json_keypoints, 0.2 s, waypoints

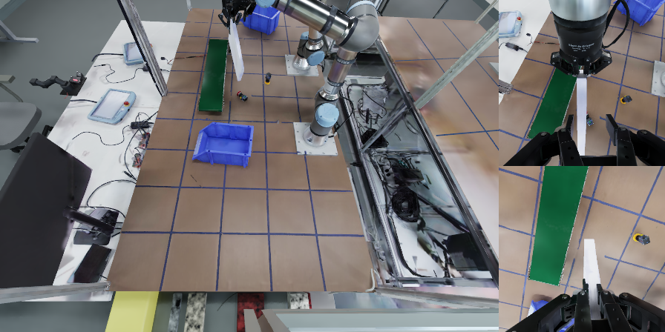R 535 -78 390, -5 17 -98, -95 -31 0, 12. L 488 27 504, 14 -42 -90, -95 -31 0, 50. Camera 446 1133 1019, -3 -48 -88, -100 -1 4
{"right": {"points": [541.6, -98.8, 508.4, 550.6, -73.0, 390.4, 519.8, -83.2, 390.3]}, "left": {"points": [471.7, 77.6, 611.8, 454.8, 16.2, 504.1, 521.7, 38.3, 504.1]}}

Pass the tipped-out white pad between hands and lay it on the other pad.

{"right": {"points": [603.5, -204.0, 502.9, 610.4, -196.1, 382.9, 591.1, -202.6, 383.1]}, "left": {"points": [471.8, 77.7, 611.7, 454.5, 16.2, 504.1, 521.9, 38.3, 504.1]}}
